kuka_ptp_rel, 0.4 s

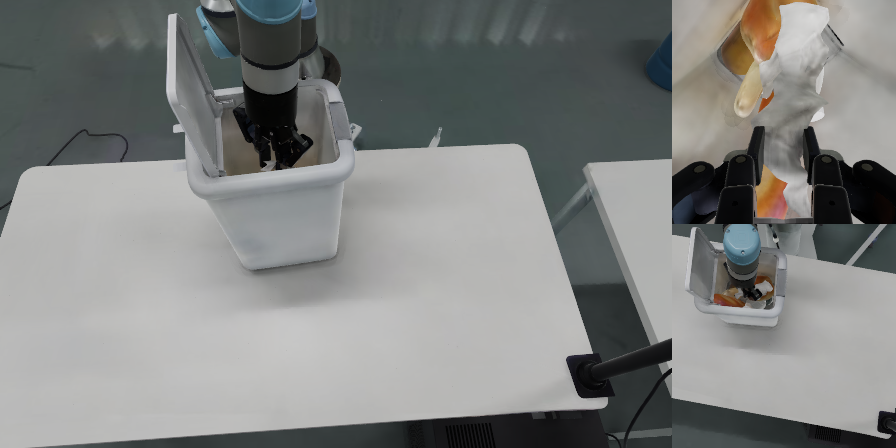R joints 134 -84 -108 -73 84 -125, 446 206 263, 14 -3 -99, 18 98 0, 30. Camera 797 476 864, -43 -19 -88, -42 91 1

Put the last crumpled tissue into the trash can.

PTP_REL {A1 -0.01, A2 -0.11, A3 -0.62, A4 0.77, A5 0.01, A6 0.00}
GRIP(54.7)
